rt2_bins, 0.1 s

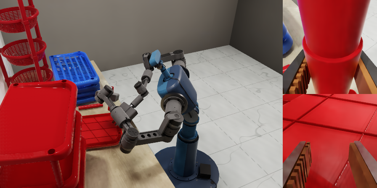R 500 206 64, 56 73 -40, 79 -61 0, 27. L 553 83 211, 4 -89 -46, -99 2 -12, 28. Base. Camera 85 1515 1232, 15 -81 -56, -98 -18 0

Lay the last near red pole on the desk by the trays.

0 122 127 135 125 129 127 4 137 129 126 142 116 120 255 128 128 128
